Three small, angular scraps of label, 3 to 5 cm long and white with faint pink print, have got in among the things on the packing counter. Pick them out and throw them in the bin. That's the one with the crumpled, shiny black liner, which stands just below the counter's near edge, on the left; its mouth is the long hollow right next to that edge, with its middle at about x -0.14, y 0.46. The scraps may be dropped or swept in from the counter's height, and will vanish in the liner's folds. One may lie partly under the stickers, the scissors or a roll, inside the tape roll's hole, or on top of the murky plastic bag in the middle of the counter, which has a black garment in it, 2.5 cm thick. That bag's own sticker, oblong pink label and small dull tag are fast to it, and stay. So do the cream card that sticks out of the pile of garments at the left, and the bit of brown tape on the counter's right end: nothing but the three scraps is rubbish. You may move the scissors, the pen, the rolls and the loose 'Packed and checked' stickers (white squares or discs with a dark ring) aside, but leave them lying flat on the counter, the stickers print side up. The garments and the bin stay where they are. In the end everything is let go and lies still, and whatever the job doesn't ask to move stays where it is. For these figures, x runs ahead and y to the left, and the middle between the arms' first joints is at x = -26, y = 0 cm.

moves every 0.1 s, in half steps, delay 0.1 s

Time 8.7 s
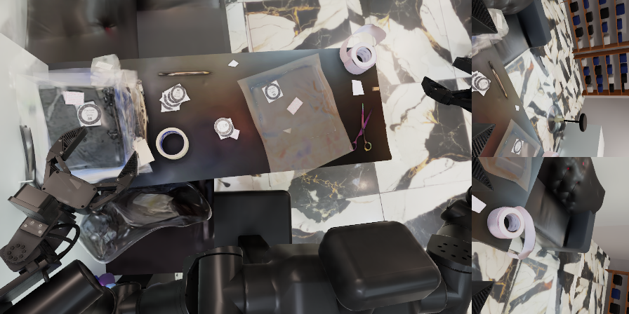C583 R649668326459558571587500550103e676675223 L454646277540540583588508454103e446674175

L531508595484518521500e435388535
L544520606482518519500e444384552
L559534615483516517500e452384571
L575550620481516515500e465388590
L589570619479516510500e478398607
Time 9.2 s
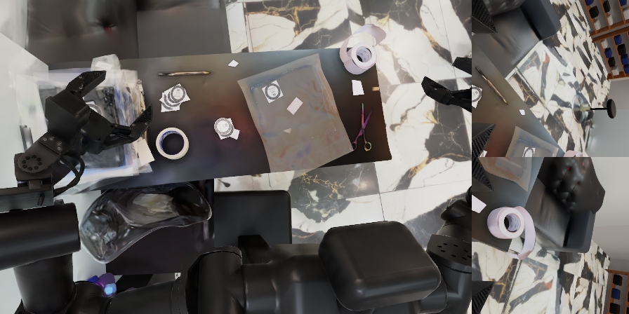C583 R649668326459558571587500550103e676675223 L463648304542555572580516442103e433648187

L601588618479514506500e493410620
L610606611480512504500e508428627
L615624599480508504500e522446632
L618634583480504502500e534466633
L617642569480502502500e544484628
